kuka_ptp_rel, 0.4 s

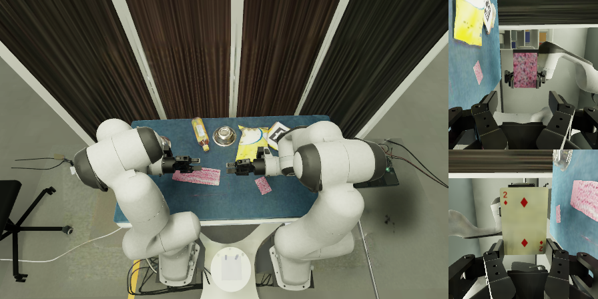R joints 5 11 0 -155 91 91 -121, 317 31 191, -7 100 -2, 0 -2 -100, 52. L joints 19 16 10 -149 -65 81 32, 332 173 188, 5 -100 0, 0 0 100, 68. Camera -133 39 1189, 48 2 -88, 3 -100 0

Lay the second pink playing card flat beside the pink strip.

R: PTP_REL {A1 -0.01, A2 -0.21, A3 0.02, A4 0.07, A5 -0.25, A6 0.18, A7 -0.03}
R: GRIP(42.4)
L: GRIP(68.1)
